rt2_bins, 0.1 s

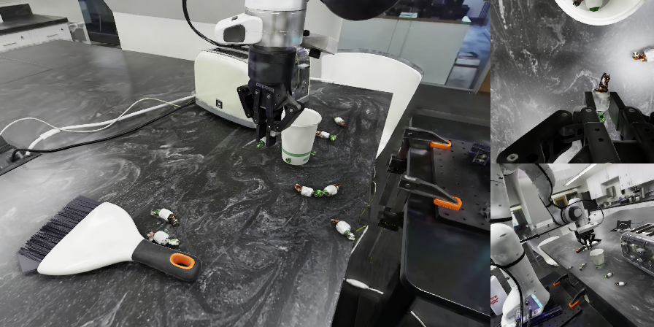R 469 150 110, 2 0 -100, -95 32 -2, 20. Camera 305 581 385, 35 -73 -59, -90 -43 0

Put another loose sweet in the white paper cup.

0 126 117 132 128 128 124 255
